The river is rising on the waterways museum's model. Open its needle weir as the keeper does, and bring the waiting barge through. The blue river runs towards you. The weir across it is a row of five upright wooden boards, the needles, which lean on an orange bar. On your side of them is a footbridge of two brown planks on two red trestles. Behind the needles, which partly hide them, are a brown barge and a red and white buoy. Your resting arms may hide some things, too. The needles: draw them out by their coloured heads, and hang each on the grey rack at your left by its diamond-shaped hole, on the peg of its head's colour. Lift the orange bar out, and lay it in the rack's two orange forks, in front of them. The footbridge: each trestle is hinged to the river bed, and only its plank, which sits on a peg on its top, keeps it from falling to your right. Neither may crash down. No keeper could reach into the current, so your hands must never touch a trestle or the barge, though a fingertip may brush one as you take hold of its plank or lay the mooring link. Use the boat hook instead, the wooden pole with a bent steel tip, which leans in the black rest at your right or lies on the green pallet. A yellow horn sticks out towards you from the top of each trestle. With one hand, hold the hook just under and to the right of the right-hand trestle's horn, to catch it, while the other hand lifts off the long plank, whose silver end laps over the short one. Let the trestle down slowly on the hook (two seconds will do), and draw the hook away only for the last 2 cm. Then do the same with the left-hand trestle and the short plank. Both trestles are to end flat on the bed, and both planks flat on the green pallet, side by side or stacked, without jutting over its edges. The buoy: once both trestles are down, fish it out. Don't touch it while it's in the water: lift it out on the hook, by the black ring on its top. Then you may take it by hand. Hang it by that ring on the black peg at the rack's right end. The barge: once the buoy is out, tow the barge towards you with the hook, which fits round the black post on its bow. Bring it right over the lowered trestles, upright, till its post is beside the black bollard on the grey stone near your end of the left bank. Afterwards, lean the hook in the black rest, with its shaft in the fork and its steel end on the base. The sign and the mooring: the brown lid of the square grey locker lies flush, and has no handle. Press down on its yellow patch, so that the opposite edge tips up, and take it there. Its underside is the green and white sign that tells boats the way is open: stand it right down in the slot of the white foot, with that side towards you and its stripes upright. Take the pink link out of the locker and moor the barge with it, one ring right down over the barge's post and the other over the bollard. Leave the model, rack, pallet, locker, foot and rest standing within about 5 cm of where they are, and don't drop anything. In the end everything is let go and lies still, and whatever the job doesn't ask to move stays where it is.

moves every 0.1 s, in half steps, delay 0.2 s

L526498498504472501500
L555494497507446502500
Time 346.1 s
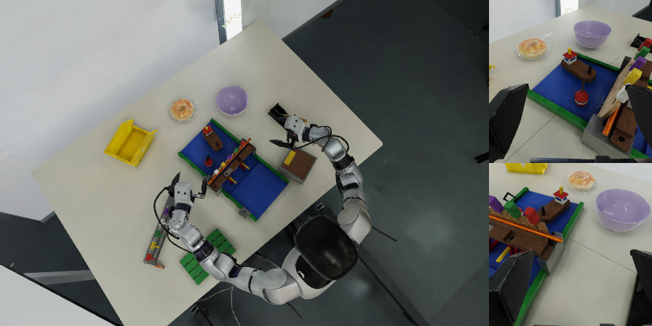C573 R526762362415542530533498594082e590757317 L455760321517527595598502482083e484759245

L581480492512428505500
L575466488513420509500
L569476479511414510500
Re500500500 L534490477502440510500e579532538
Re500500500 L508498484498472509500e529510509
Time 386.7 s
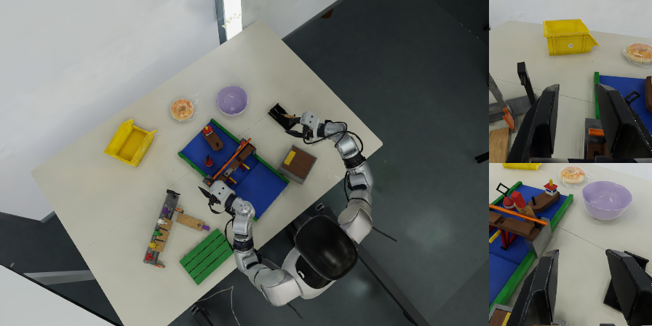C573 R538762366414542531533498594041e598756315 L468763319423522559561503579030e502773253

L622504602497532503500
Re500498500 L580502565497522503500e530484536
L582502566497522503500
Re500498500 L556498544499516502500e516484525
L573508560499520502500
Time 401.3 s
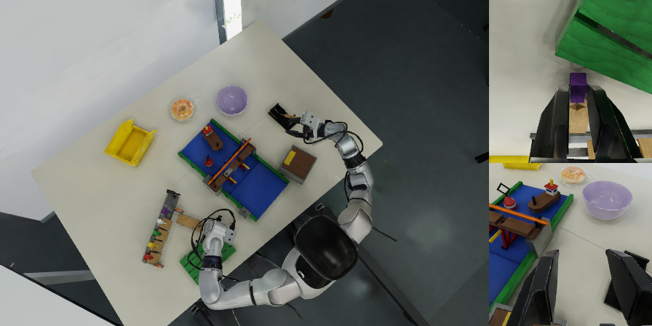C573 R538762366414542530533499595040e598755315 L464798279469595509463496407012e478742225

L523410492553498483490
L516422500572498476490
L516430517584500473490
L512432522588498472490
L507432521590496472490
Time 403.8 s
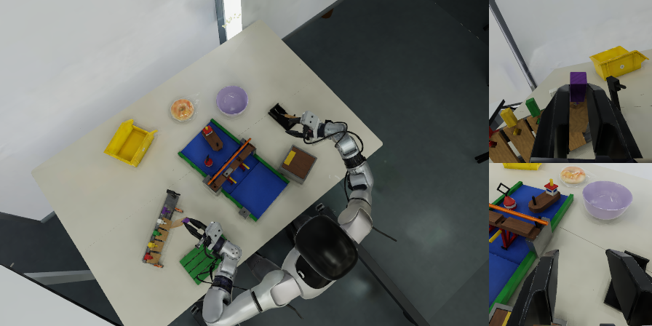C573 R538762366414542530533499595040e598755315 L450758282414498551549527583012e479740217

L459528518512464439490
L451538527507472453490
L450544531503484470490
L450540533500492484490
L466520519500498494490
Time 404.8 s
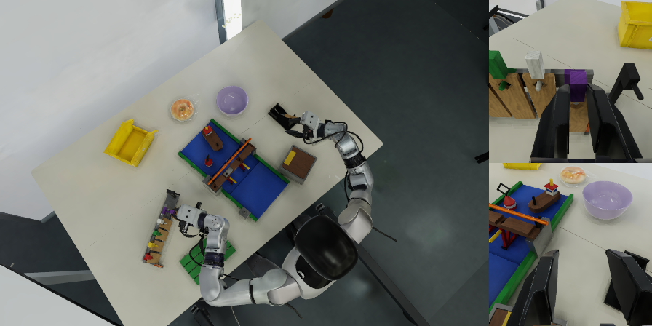C573 R538762366414542530533499595040e598755315 L438769290411536528531502595012e477746231

L498492500
L498492500
L499494502
L500496502
hold
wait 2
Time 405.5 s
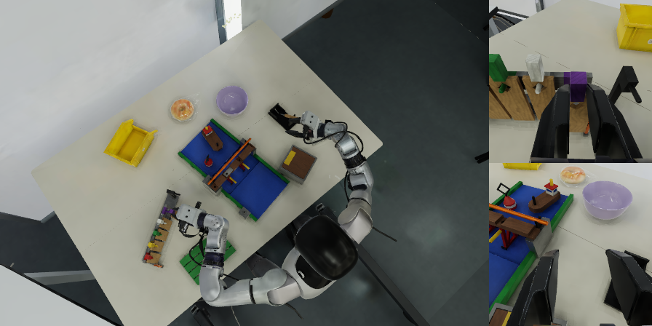C573 R538762366414542530533499595040e598755315 L438768290411535529531501595012e477746231

L492504500
L482506500499502502490
L472508503
L468508504
L472508505
L477510508
L487508505498500500519
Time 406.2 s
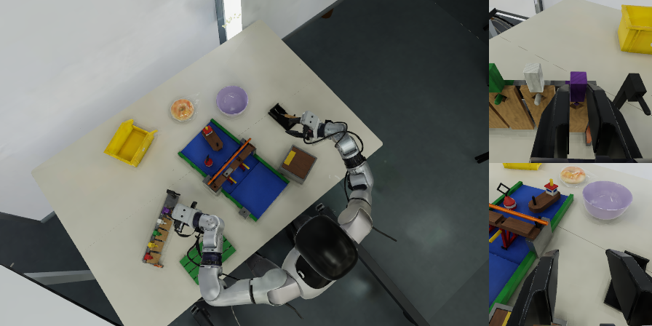C573 R538762366414542530533499595040e598755315 L433769291411535529532501595012e477746231

L492504502498500500519
L498502500498500500514
Le502510501
Le502510501
hold
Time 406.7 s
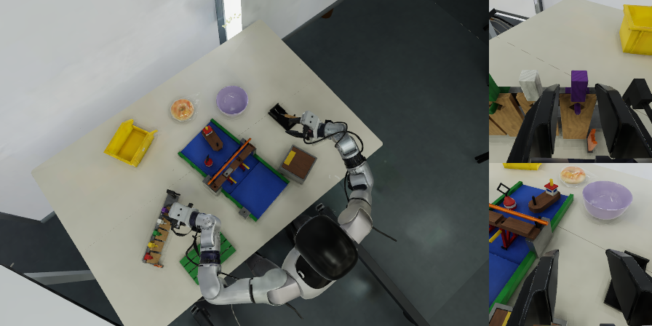C573 R538762366414542530533499595040e598756315 L432770292411536529532502595030e477746232

hold
R536500503497518497500 L525486492
R571498505495538495500 L550474486498502500500
R607492507492556494495 L560474493481522505500
R622484509492566494495 L554486503465542507500
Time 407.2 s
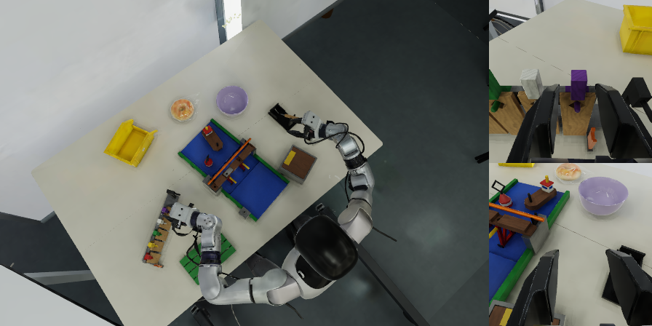C573 R544763367419545538542500591040e600756314 L435768291411534529532503595030e477745231

R594504514492554494500 L542498510449554509500
R561526520493540496500 L539510517444558508500
R517546527495522497500 L541518523442560508500e499474494
R495554530498512499500 L543522524440562509500
R488540519 L550514537443564510500
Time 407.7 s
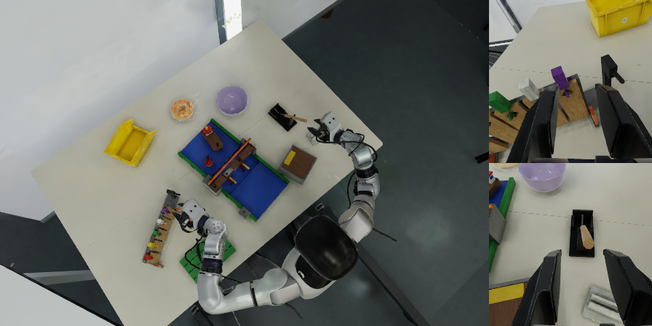C573 R561765370439550561571501570036e604760309 L444765293423541549562534570030e476737228

R494518508 L555510546447562511500
R499504502 L567524555446562507495
L576528564446564507495
L579526571446564507493
L577526571446562507500
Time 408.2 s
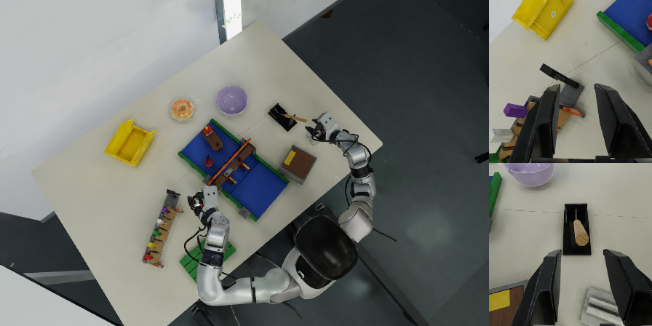C573 R560770372440550562572501569036e602762309 L459765307450558565582556513026e476732237

L574526572448560507494
L569526571451558508500
L556540569456552507500
L544552563463544507500
L514562542478524503500
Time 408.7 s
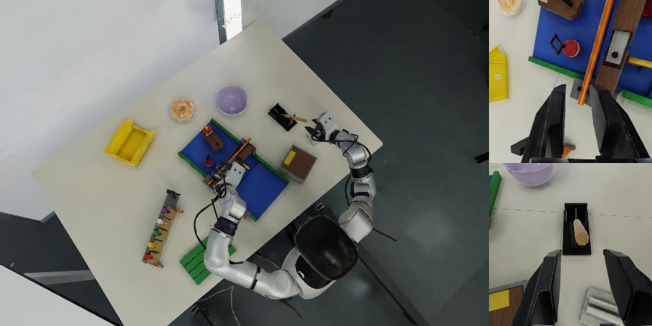C573 R559770372440550562572501569036e602762309 L480769326480579558570552452018e481726256

L492560527493508504500
L486538512
L494514508
L497500505
hold
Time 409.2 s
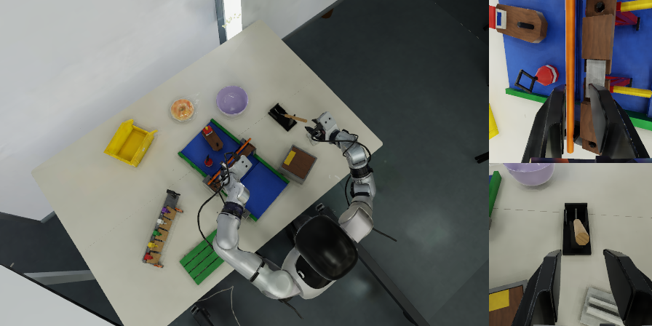C573 R559770372440550562572501569036e602762309 L482780331485584552564548440018e487728265

hold
R487510514 L493504504
R476522527 L487506507500498502500
R469528534 L489506505
R471528534 L496504501
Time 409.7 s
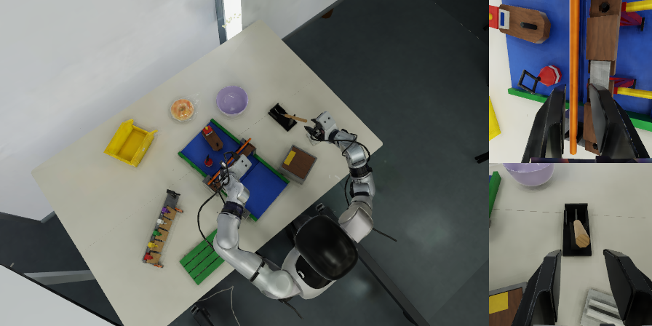C573 R557772375440550562572501569036e600762310 L480780332484584552564549440018e487729266

R476524529 L497508503
R479520524 L496516507
R487510514 L495520512
R493502506 L495520512
L494512508
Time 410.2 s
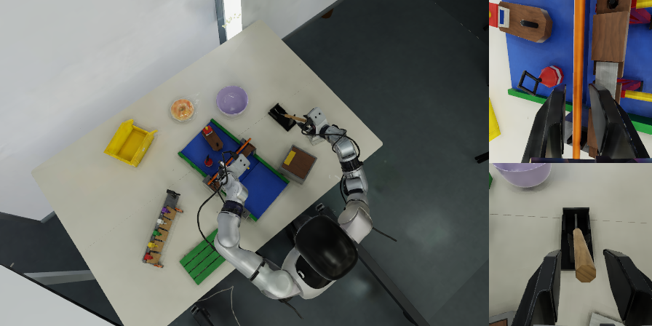C573 R552777380440551562573501569036e596762312 L480783334484584552564549440018e488730266

R496496501 L495506503
R496496501502500500463 L498502500500498500482
R498496500502500500463 L502502500498500500482
R498496499502500500478 L500502500500500502493
R498498499502498500489 L500500500500500500493
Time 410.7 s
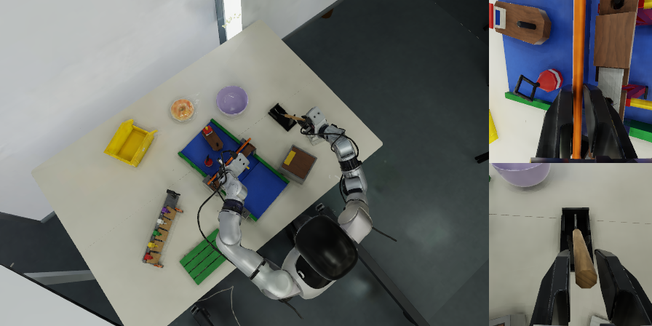C573 R552777380441551562573501569011e595762312 L479784335484584552564549440008e489731268

R500498500500498500489 L500500500500500500493
R500498500500500500489
R503482497 L504476493500496502493
R505466495 L509452485503494503493
R503442497 L530440447507484513493
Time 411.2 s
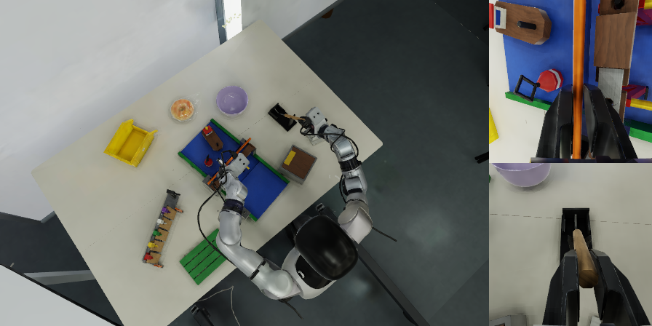C573 R552776380441551562572500569012e595761313 L479783334483584552563550441008e488731266

R502424501 L548444412513474519493
R497422488508484500490 L514470381509476518493
R493430473514468499490 L464486373506482515493
R485452456526448498490 L421492380510484516493
R478472446533438498490 L427500388509490512493
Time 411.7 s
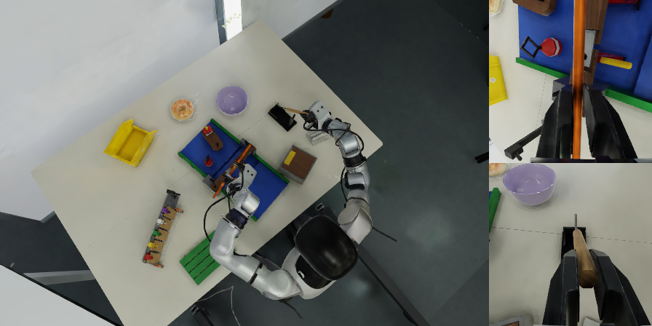C573 R552761379437548561567495574012e597756315 L477775315462577552566561457008e482730256

R477484440537432499490 L424504393509490510493
R479476441541430500490 L423504397511490510493
R487474446543432500490 L421510398509490510493
R491478447543432498490 L422512400509492512493
R493482446541434498490 L421512404509494512493
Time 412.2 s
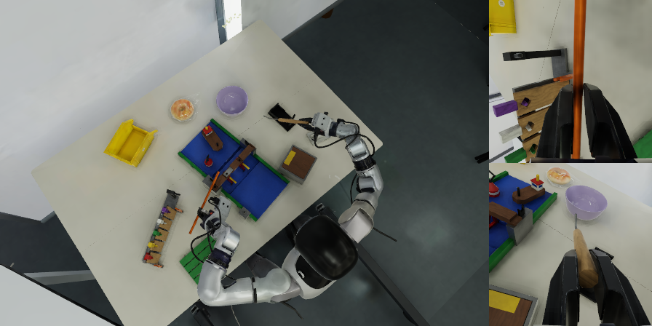C573 R547756365411535528517470594012e604754312 L454777284446569548565570471008e478728226

R493490448538436497490 L419514407509494512493
R495492456533446498490 L420522427509498510493
R497498464526456498490 L418530442507500513493
R501504477514474499490 L426532459507502511493
R502504491504490499490e507486502 L429530464505500511493
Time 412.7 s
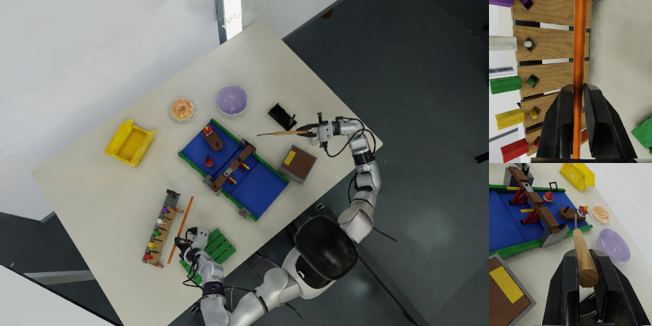C573 R545753355406533498480447582012e603753314 L438781267439562549561576478008e482725212

R502504500e510486500 L458518480502500508493
L480508486
L496502491
R505496503 L498504492
R505496503 L498504492
